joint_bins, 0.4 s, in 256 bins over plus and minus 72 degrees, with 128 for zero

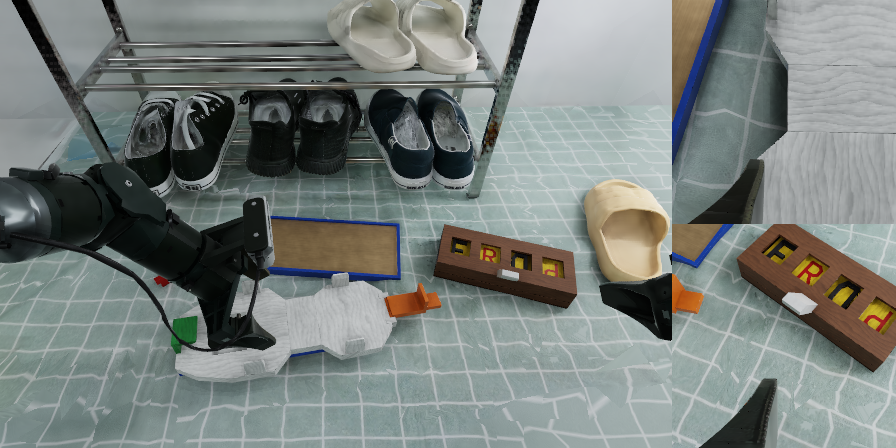R joints -24 55 -34 47 50 -70, 251 -284 184, 66 27 -71, 37 -93 -1, 94. L joints -9 90 -51 -44 49 94, 285 126 89, 9 -50 -86, -99 -17 0, 94. Camera 2 35 527, 69 0 -72, -1 -100 0

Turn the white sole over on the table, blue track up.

128 128 128 128 128 128 255 114 136 126 124 116 123 253
